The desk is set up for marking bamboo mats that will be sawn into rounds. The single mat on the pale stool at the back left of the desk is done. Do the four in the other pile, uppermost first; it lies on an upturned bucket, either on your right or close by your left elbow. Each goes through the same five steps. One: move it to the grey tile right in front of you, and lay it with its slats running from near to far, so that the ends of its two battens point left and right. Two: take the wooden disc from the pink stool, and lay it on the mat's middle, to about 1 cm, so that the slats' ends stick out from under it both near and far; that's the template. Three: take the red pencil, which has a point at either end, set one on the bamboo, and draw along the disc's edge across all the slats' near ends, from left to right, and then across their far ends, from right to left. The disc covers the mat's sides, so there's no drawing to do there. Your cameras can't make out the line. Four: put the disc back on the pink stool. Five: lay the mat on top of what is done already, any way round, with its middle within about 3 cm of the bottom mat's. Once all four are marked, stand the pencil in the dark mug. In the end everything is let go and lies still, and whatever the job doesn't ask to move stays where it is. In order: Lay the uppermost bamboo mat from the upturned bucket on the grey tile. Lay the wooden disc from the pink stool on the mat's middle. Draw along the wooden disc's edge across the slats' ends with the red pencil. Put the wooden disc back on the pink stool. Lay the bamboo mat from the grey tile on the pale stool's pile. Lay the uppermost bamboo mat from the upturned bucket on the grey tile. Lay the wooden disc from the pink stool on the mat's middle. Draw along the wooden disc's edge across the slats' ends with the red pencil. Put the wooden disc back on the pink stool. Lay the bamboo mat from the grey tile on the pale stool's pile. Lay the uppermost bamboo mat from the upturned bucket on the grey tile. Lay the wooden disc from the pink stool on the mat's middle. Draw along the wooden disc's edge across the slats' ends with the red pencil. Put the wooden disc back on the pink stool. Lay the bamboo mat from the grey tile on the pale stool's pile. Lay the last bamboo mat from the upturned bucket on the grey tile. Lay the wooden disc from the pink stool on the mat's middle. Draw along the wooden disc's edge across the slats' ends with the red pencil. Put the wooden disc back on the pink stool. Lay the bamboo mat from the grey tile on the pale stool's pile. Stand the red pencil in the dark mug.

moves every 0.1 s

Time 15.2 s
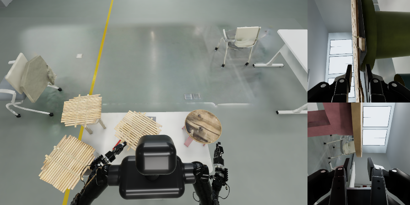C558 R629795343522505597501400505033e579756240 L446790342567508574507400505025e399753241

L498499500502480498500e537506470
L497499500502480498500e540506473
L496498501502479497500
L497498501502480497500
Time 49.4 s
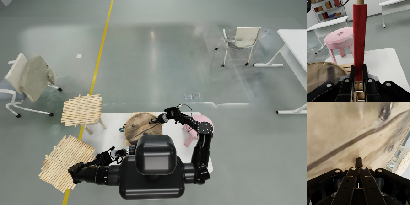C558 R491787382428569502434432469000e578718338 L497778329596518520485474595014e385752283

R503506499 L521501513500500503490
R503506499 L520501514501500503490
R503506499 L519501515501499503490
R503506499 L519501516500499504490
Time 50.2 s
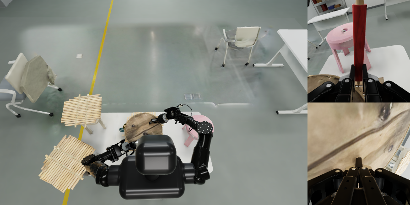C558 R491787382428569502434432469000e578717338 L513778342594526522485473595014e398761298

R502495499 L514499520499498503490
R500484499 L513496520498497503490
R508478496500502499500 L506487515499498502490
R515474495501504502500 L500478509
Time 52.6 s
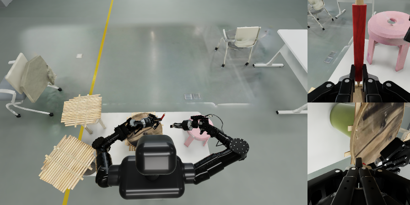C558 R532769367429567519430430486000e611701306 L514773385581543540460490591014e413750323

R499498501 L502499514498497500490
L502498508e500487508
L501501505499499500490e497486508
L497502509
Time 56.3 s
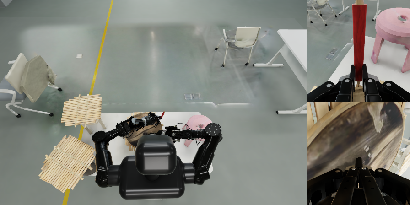C558 R491787356432570521427433488000e588712333 L514778391579544543456493589014e413740329

R502508498 L498504502
R502507498 L498504501
R502506498 L498504500
R503506497 L498504500
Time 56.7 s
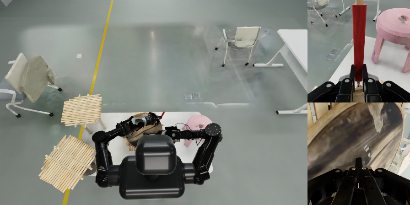C558 R490787356431569522428432488000e588713333 L514778391579544543455493589014e414740330

R503506497 L498504500
R503506497 L498504500
R503506497 L498504500
R503506498 L498504500
R503506498 L498504500
R503506497 L498504500
R503506497 L498504500
R503506498 L498504500
R503506498 L498504500
R503506497 L498504500
R503506497 L494503508498497502490
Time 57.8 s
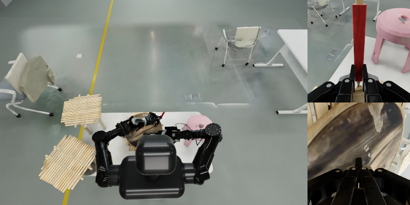C558 R490787356431569522428432488000e588713333 L514778392579544543455494589013e414739330

R503506498 L489501516497495502490
R503506498 L484501521497494502490
R503506497 L483502520496494501490
R503506497 L481502520497493501490
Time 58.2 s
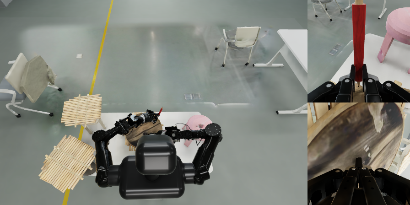C558 R490787356431569522428432488000e588713333 L509779398575547546449497586013e414738330

R503506498 L479502519497493501490
R503506498 L477502518497494500490
R503506497 L477502517497494500490
R503506497 L476502515498494500490
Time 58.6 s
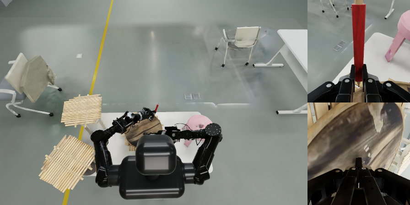C558 R490787356431569522428432488000e588713333 L501779405572548550442501582013e412737330

R503506498 L476502513498494500490
R503506498 L474502512498494500490
R503506497 L474502511497494499490e489493497
R503506497 L474501509497495499490
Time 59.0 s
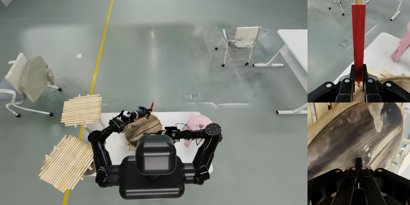C558 R490787356431569522428432488000e588713333 L492779409569549554437504577013e408736329

R503506497 L473501508499495500490
R503506498 L472501507499495499490
R503506498 L473502505498495498490
R503506497 L473502503498495498490
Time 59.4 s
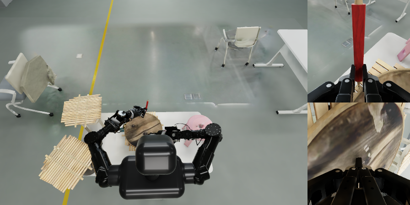C558 R490787356431569522428432488000e588713333 L482779411566549557432507573013e403735326

R503506497 L474502501498495498490
R503506498 L474502499498496498490
R503506498 L473502498498496498490
R503506497 L473502497498495498490
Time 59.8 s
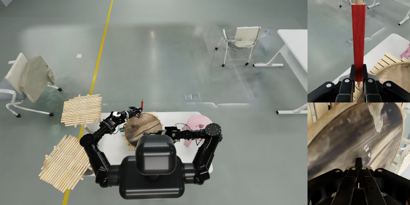C558 R490787356431569522428432488000e588713333 L472779410564548560428511569013e398734322

R503506497 L473502495499495498490
R503506498 L474502494499496498490
R503506498 L474502493498496498490
R503506497 L474502491498496498490
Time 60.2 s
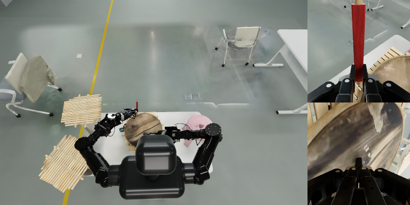C558 R490787356431569522428432488000e588713333 L463779408563547562425514565013e392734316

R503506497 L475502490499496498490
R503506497 L476502488499496498490
R503506498 L477502487499496498490
R503506498 L477502486499497498490
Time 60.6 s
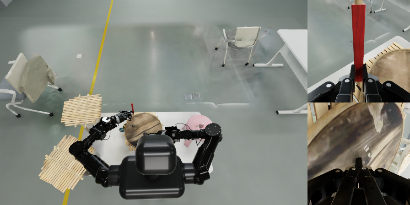C558 R490787356431569522428432488000e588713333 L454779403561546564423517561013e386733310

R503506497 L477502485499497498490
R503506497 L479502484499497498490
R503506498 L480502483498497497490
R503506498 L481502481498497497490
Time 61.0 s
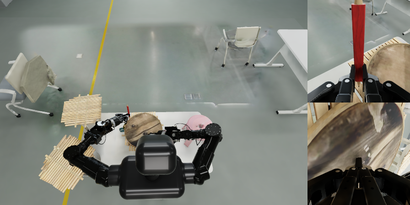C558 R490787356431569522428432488000e588713333 L447779396561544566422521558013e381730302

R503506497 L482502480499497498490
R501498498 L484502479499498498490
R500490499 L484502479499498497490
R505483502 L485493483499498497490
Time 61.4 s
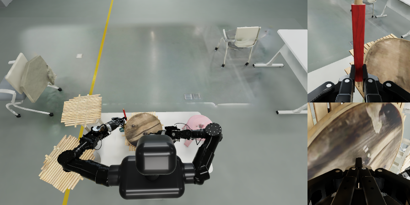C558 R491786355433571520426433489000e589711332 L441779388561542567421525556013e377727295

R510478506 L486484486498498498490
R516484508 L490478492
R516490508 L493481496
R514494507 L495484498
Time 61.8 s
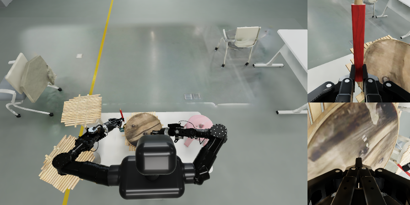C558 R495781357432571520426433489000e593707329 L438774385560543567420527554013e375721290

R511496506 L497485499
R506497504 L499490500
R505498503 L501494501
R506497502 L501496501
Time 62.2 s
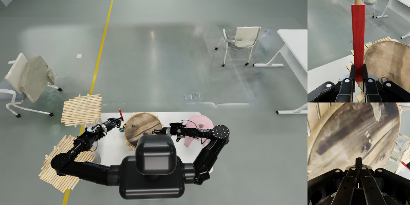C558 R499780359432571521427433489000e595706327 L437771384560543567420526555013e375719289

R507497503 L501496501
R507497504 L501496501
R507497503 L501497501
R505498503 L501498501
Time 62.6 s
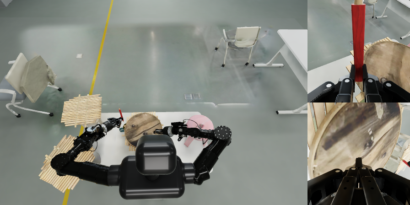C558 R501779359432571521427433489000e597705326 L437771385560543567420526555013e375719289

R502498502 L501498500
hold
hold
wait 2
R500499502501502501514 L496504500503503505490
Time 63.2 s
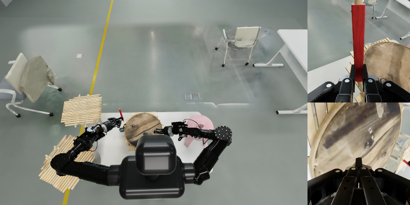C558 R502779360432571521426433489000e597705326 L437770385561542567421526555013e375719289

R501500503501503501506 L493509500505506510490
R502501502501503502500 L490513499507508513490
R502500503502503502500 L490513499508510514490
R502501503502504502500 L489515498507511514490
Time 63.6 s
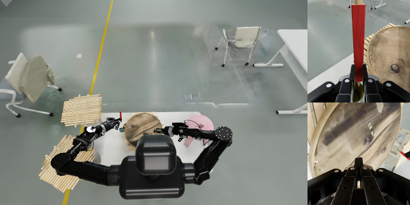C558 R502778361432569525428432490003e598706325 L433774384560547565425506565013e375719289

R501501503502504502505 L488514498507510514490
R502501502501503502506 L488515498508510514490
R502501503501503502505 L488516497508511514490
R502501504502504503500 L487517496507512514490
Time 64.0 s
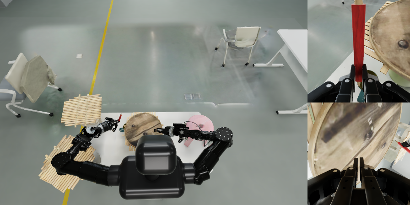C558 R502778363431566530429430491006e599707324 L429780383560552561437483576013e375719290

R502501503502504503500 L486516497507512513490
R502501502501504502500 L485516497507512513490
R502501502501504502500 L486518496507512513490
R502500502502503502506 L486518496507512513490
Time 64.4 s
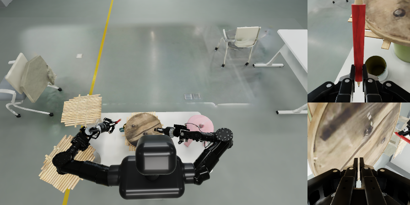C558 R503778364430562535432427493007e600708323 L422787382559558556459462583013e375720291

R502501503502503502506 L486518495507512513490
R502501503502504502506 L487517494507513513490
R502501502501504502500 L487517494506513512490
R502500502501503503500 L488517495506513512490
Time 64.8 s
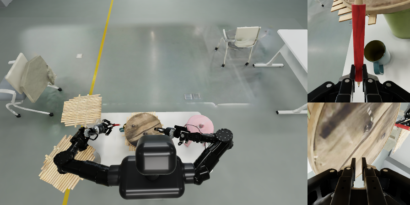C558 R504778366430559540434426494013e601710323 L417793379558564551484448584013e376721293

R502500503502503503500 L489518495506513513490e502498508
R503501503501504502500 L490518495506513512490e503498509
R503501502501504502500 L491514498507514512490
R503500503502504502506 L492516498506514512490
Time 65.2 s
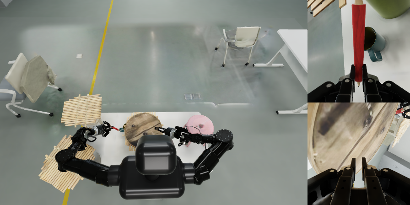C558 R505777367430556545436424495014e601711322 L413800377555570545511440579013e377721295

R503500502502503502506 L493518496505514512490
R502500502501503503506 L495518496504514512490
R503500503501504503500 L497519495504514512490
R503500503501504502500 L499519495504515512490
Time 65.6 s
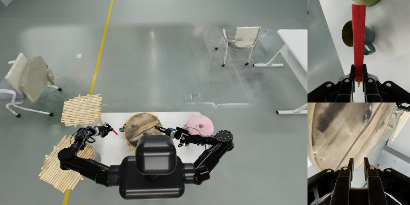C558 R506777368431552549438421496020e602713322 L411808375551577539538440570013e378723298

R503500502502503502500 L499520494504515512490
R503499502502503503500 L500519495504515512490
R504501502501504503500 L501520494503515512490
R504500502501504503506 L503519495503515511490
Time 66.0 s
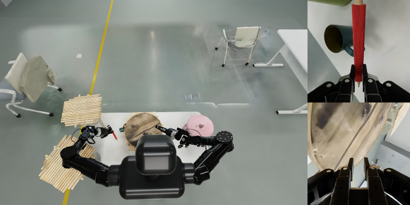C558 R507776370431549553441419497021e603714321 L411815373544584533562445556013e379726300

R503500501501503503506 L503519495503515511490
R503500502501503502506 L503519495503516511490
R504500502502504502500 L504519496504516511490
R504499502502503503500e504510494 L505519496504515511490
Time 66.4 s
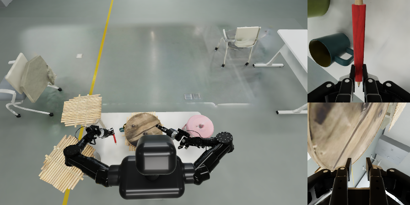C558 R508776371432545557443418497028e603716320 L412822371537588528579454540013e381728303

R503501500501503503500e504511493 L505519495503516511490
R505502501500504503500 L506519496503516511490
R505500501501503503500 L505518497504516510490
R504498502501503503500 L505518496504517510490
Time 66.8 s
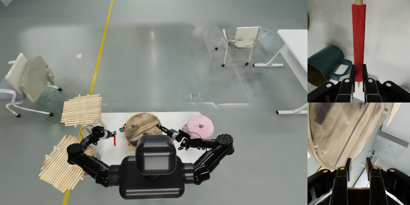C558 R509776371432541561447415498028e605719318 L413831369528593525594468515013e383731306

R505499502501504503500 L505519496504516510490
R505499502501504503500e504511492 L506519496504516509490
R505500501501503503500e505512491 L505519495503517509490
R506503499500503503500 L503519495503517510490
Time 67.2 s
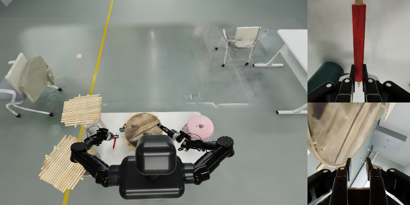C558 R511775372433537564451413499028e606722316 L414839367520595524598482490013e386734309

R506502500501503503500 L503519497504517509490
R506500502502503503500 L504519496504517509490
R506500502501503503500 L503519496503517509490
R506500501501503503500e504511490 L503519496502513506490
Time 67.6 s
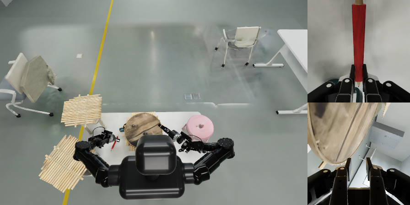C558 R512774372433532567455411498028e607724314 L415846365513596525594496467013e389737312

R505500501501503503500e504512489 L502518498502508504490
R505505498499502502500 L501517497501505503490
R503503499 L501514496500504502490
R503501501500502501500 L501511498
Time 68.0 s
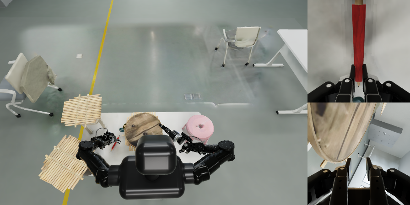C558 R514775372434531568457410499028e608727311 L416851365511596525592500460013e392740313

R503500501 L500510498
R503500500500502502500e502509491 L500510498
R502499500501501503500e503511489 L500510497
R503505498 L500507497
